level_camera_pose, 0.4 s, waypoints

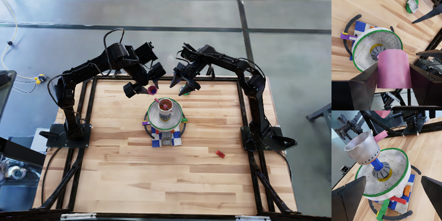R 56 826 495, -67 39 -63, -47 42 77, 79. L -51 744 446, 44 90 -7, 83 -38 42, 40. Camera 1024, 1 91 42, 100 -1 0
R514707374433539437453542577079 L487686361544590493583462542040

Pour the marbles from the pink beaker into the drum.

R514707374433539437453542577080 L489686362545589493581462544000
